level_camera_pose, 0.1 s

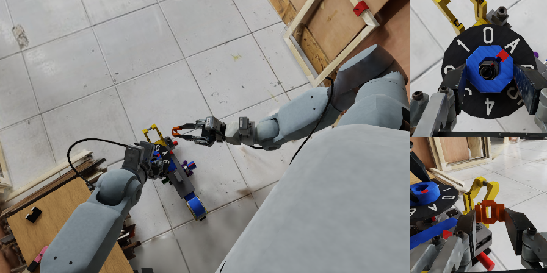R -84 1037 366, -97 23 10, 11 1 99, 30. L -165 1033 275, 12 86 49, 97 0 -24, 46. Camera 1181, 0 95 32, 100 0 0
R479759342403523510511501599030 L459758319512586549597500476046

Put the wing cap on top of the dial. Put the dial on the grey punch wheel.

R479759342403523510511501599000 L458760319512587548597500476000
